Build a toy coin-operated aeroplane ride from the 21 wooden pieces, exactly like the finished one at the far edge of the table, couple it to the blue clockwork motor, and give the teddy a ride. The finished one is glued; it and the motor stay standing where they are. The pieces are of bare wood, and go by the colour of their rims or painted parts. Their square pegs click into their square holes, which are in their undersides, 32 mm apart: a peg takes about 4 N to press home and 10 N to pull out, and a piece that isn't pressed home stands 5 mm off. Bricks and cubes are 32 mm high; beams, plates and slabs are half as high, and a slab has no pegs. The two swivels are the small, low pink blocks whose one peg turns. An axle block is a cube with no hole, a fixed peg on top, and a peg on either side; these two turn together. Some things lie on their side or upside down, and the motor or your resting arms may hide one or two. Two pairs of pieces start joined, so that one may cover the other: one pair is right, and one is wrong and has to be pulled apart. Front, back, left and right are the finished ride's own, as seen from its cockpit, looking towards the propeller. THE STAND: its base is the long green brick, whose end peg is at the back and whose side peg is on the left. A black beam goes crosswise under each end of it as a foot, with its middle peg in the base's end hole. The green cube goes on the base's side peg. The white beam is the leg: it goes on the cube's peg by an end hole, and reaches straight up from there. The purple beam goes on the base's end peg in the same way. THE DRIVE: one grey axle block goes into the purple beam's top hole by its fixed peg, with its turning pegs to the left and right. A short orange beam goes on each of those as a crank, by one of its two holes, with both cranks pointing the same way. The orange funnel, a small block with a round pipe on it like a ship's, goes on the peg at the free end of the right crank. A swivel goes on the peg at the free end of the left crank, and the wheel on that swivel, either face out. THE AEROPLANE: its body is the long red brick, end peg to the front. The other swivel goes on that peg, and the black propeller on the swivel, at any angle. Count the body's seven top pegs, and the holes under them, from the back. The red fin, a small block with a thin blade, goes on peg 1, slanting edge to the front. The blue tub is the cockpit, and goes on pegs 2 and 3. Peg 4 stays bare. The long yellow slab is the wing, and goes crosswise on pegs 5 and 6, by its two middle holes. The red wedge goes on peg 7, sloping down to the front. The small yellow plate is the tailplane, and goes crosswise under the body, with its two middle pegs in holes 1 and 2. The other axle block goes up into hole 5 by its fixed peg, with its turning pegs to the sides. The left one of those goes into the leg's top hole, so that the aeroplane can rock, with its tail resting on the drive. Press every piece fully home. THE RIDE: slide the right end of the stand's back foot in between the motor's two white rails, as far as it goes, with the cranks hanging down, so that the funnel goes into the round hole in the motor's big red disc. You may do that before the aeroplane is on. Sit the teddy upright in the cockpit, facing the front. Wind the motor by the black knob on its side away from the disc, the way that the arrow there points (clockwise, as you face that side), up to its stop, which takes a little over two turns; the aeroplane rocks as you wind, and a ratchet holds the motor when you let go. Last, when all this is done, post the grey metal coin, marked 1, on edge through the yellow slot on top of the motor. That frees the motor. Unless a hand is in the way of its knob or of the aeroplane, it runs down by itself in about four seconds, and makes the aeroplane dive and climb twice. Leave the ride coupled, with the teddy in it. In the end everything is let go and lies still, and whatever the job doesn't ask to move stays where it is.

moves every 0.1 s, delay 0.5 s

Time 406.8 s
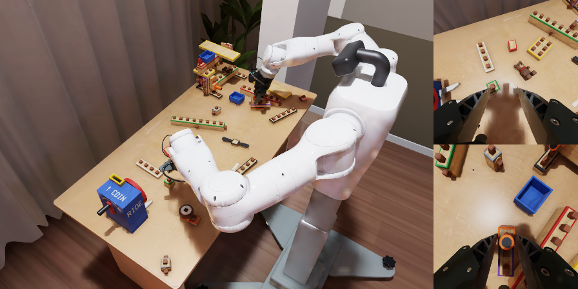C545 R543743572473596500500501600030e627648545 L458730454477587543587499549049e502646359

R501502499
R501502499
R501501500
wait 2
R501502500501500499490
R502502500
R502503499
R501503500
R501503500
R502503500
R501504500
